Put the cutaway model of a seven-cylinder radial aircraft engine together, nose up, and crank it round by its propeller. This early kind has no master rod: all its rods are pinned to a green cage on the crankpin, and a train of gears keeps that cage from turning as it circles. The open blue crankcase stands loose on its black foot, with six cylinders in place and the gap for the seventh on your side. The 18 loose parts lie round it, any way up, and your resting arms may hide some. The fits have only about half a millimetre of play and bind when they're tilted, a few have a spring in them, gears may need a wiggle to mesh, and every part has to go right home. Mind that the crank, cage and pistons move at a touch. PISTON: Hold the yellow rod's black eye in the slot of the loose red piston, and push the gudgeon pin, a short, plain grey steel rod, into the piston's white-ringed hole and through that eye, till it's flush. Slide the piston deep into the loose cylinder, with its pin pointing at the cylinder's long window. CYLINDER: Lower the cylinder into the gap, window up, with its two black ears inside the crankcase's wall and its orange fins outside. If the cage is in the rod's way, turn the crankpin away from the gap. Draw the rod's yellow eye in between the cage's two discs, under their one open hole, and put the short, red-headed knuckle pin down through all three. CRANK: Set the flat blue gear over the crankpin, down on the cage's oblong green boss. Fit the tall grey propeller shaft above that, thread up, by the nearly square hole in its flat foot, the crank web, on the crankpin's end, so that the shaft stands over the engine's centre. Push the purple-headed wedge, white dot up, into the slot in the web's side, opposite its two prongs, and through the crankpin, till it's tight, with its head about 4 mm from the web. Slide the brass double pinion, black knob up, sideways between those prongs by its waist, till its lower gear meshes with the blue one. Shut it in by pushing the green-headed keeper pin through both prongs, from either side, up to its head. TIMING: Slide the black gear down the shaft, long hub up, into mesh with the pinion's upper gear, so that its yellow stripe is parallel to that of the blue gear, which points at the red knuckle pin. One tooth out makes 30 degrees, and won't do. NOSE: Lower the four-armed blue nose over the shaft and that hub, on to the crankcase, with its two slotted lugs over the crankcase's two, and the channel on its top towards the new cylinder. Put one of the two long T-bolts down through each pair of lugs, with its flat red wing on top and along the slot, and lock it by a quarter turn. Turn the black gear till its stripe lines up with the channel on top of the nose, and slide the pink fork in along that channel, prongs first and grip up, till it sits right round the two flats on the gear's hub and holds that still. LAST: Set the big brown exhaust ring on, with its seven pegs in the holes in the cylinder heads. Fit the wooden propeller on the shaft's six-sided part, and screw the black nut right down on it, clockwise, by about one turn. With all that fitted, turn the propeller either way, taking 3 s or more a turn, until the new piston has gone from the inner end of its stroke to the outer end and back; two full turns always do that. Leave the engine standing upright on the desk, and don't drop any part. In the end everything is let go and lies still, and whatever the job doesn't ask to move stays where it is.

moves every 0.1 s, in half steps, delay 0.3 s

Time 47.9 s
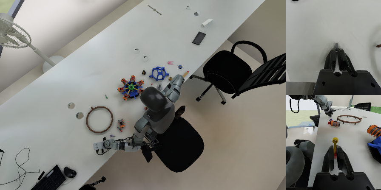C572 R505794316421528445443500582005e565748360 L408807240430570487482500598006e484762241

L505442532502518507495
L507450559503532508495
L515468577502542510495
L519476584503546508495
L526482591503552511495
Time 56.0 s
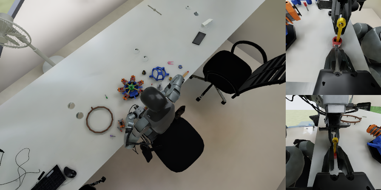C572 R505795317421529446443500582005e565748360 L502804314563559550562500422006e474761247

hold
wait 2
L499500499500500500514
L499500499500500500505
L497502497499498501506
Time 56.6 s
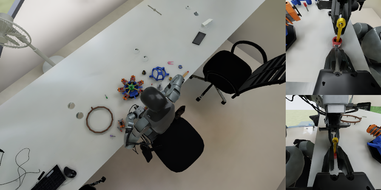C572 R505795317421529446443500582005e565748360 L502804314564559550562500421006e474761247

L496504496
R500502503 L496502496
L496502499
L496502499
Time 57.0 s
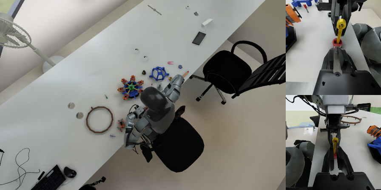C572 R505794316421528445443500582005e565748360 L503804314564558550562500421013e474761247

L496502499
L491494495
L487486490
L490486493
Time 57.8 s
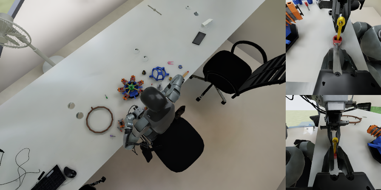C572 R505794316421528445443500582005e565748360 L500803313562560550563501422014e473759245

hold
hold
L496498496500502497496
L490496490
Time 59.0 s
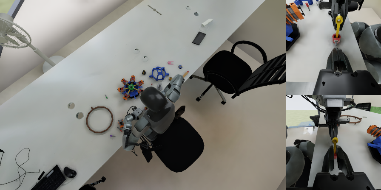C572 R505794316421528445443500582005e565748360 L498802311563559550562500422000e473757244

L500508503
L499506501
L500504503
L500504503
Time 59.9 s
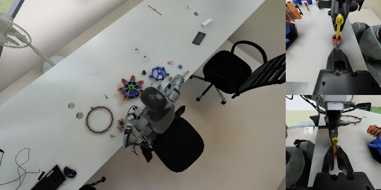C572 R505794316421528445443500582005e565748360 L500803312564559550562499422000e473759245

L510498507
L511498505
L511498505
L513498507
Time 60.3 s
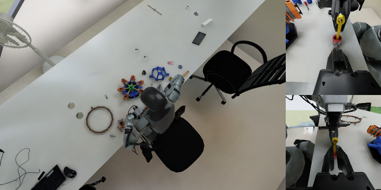C572 R505794316421529446443500582005e565748360 L500804313563559550562499422000e473759246

L500500500500500500500
L500500500
hold
hold
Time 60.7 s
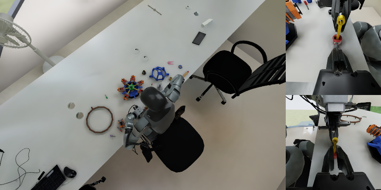C572 R505795317421529446443500582005e565747360 L500804313562560550562500422000e473760246

hold
hold
R500500497
hold
R500498497
hold
hold
R500498500
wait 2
R499500501
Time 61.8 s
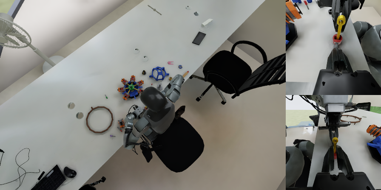C572 R505795317421529446443500582005e565748360 L500804313562560550562500422000e473760246

R500500500
R500502500
R501502499
hold
R501500499
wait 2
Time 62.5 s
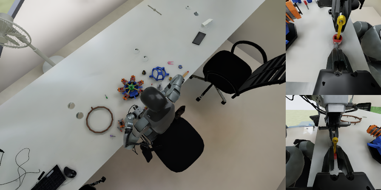C572 R505795317421529445443500582005e565748360 L500804313562560550562500422000e473760246

R501498499 L501500501
R500498500
hold
R499498501
R499500501
hold
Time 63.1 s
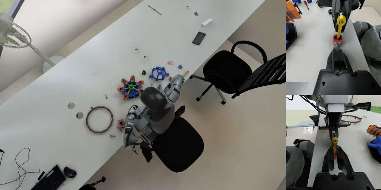C572 R505795317421529446443500582005e565748360 L500804313563560550562500422000e474760246

R499502501
hold
R500502500
hold
R500500500
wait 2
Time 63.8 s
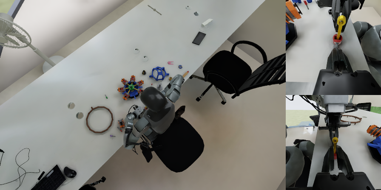C572 R505795316421528445443500582005e565748360 L501804313563560550562500422000e474760246

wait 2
L503500503
L507500504
L510500507
L513500507
L514498508
L514498508
L514496508
L514496508
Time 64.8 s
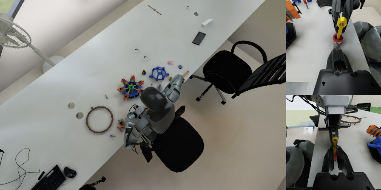C572 R505794316421528446443500582005e565748360 L502805314562561550563499422000e474761247

L514494508
L516494510
L512492508
L510492507
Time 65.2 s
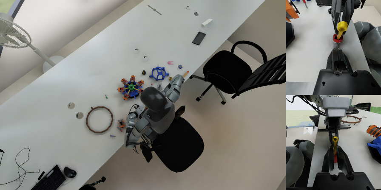C572 R505794316421528446443500582005e565748360 L503805315561562549563499422000e474762248

L507490504
L507490504
L506490506
L506490506
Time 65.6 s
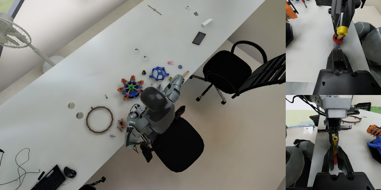C572 R505795316421529446443500582005e565748360 L504805315561562549563499422000e475763248

L506492506
L506492506
L504494504
L504494501
L503496503
L503496503
L491500492
L481504485
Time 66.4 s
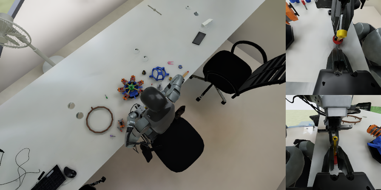C572 R505795316421529445443500582005e565748360 L505804316562560550563501422000e475763248

L480504486
R502506504 L480502489496498502514
R502506504 L480500489496498502511
R502506504 L483502489496498502508
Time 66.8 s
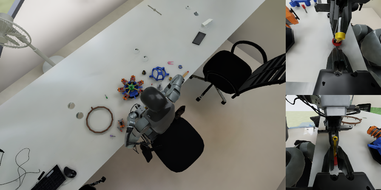C572 R505794316421527445443500582005e565748360 L504804315563559550562500421000e475762248

R502504504 L484498490499498501513
R503504503 L484498490499498501513
L481498491499498501508
L483496492
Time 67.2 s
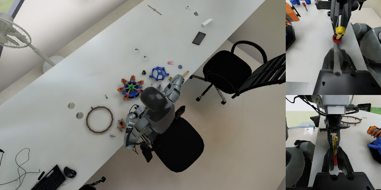C572 R505794316421528445443500582005e565748360 L503803314563559549562499421016e474761247

L483498492
L487500493
L490502496
L490504496
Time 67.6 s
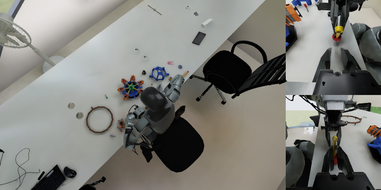C572 R505794316421528445443500582005e565748360 L501802313564559550562499421024e474759246

L490504496
L490504496
L493504499
L496502499
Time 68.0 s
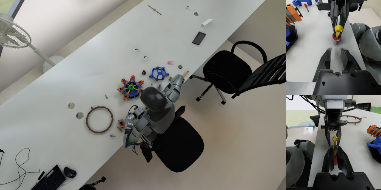C572 R505794316421528445443500582005e565748360 L501802312563559550562500421024e473759245

hold
hold
hold
hold
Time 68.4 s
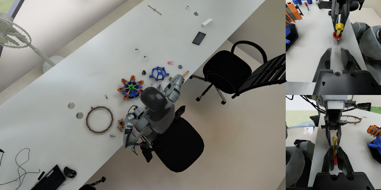C572 R505794316421528445443500582005e565748360 L500803312563560550562499422024e473759245

R501500501496500504496
R504498504493500510496
R504498504489500514496
R503494506489500517496
R503494506489500517496
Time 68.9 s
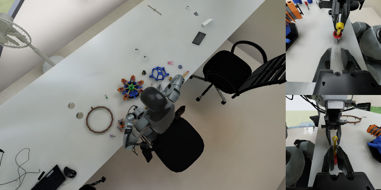C572 R506795317420527446444501583005e566749360 L500803312563560550563499422024e473759245

R504494507490500516496
R504494507489498517496
R504494507489498517496
R503496508489500517496
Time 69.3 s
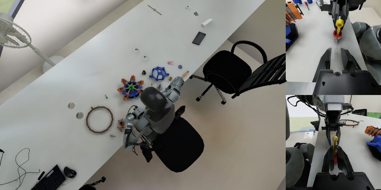C572 R507795317418516445444501583005e565753357 L500803312563560550562499422024e473759245

R502496510495502511496
R499496507497502506496
R499496504
hold
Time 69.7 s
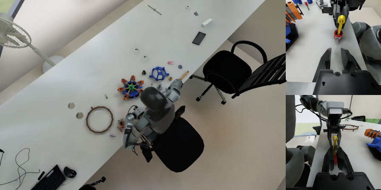C572 R508794318418505443443501582005e565756355 L500802312563560550562499422024e473759245

R499498501499500501514
R499498501499500501505
hold
hold
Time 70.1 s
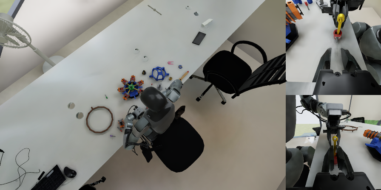C572 R508794318418505443443501582007e565757354 L500802312563560550562499422024e473759245

hold
hold
hold
hold
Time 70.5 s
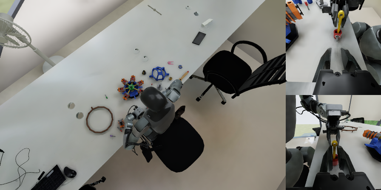C572 R508794318418504443443501582009e565756355 L500802312563560550562499422024e473759245

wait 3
R501502501505500491500
R503502503511500486500
R503502500512500481500
R503502494512498481500
R503504494512498481500
R504504496514498480500
R506502494514498480500
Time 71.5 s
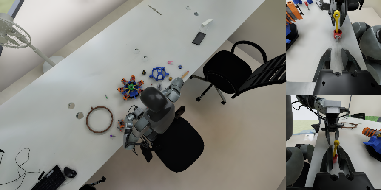C572 R508794319418515444444501583009e566752357 L500802312563560550562499422024e473759245

R506502497514498480500
R503500497510500487500
R501500496506500494500
hold
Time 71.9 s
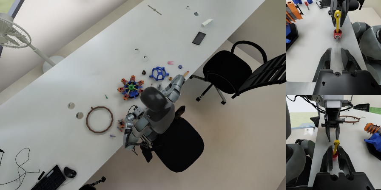C572 R509795319422530445443501582009e567746360 L500802312563560550562499422024e473759245

hold
hold
hold
hold
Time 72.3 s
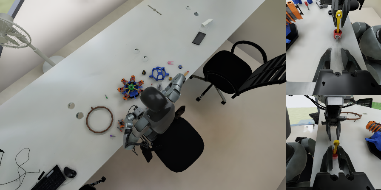C572 R509795319422533446443501582009e567745361 L500802312563560550562499422024e473759245

hold
hold
R499500501500500500491
R499500501500500500491
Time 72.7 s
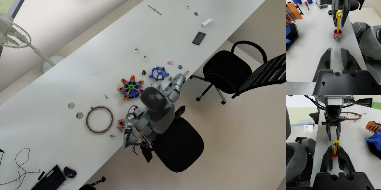C572 R509795319422533446443501582009e568744361 L500802312563560550562499422024e473759245

hold
hold
hold
hold
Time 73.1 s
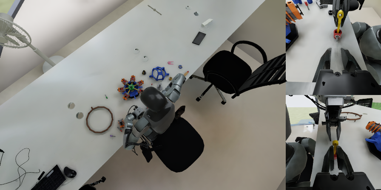C572 R509795319422533446443501582005e568744361 L500802312563560550562499422024e473759245

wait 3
R500498500
R500494500
R500494500
R500494497
hold
hold
L503502500499500501486
L504500501500500500486
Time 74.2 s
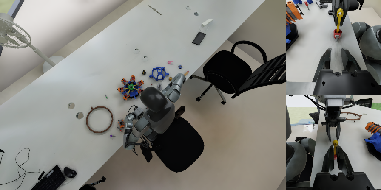C572 R509794319422533446443500582005e568744361 L500802312563560550562499422024e473759245

L510500504500500500482
L516502507500500500489
L514502505
L511504505
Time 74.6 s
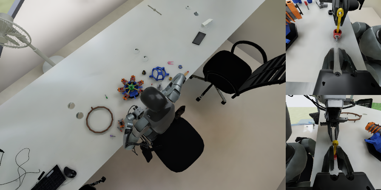C572 R509794319422533446443500582005e568744361 L500802312563560549563498422002e473759245

L510504507
L512506508
L512506508
L512506508
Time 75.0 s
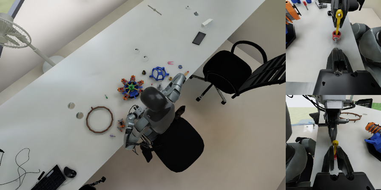C572 R509794319422533446443500582005e568744361 L502803313563560549563498422000e474760246

L507506507
L504504504
L501504501
L501504501
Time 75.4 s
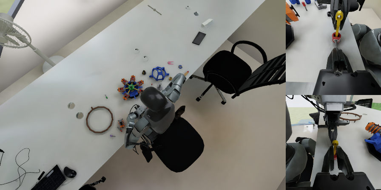C572 R509794319422533446443501582005e568744361 L504803314563560549563498422000e475761247

hold
hold
hold
L504500504
L507500507
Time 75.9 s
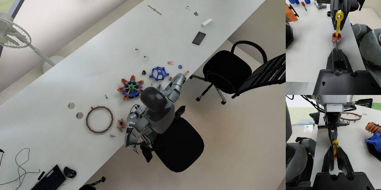C572 R509794319422533446443501582005e568744361 L504804314563560549563498422000e475762247

L509500505
L511498505
L513498507
L512496508
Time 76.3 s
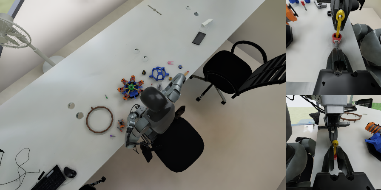C572 R509794319422533446443501582005e568744361 L505804315563560549563498422000e475762248

L510496507
L510498507
L510498507
L513498507
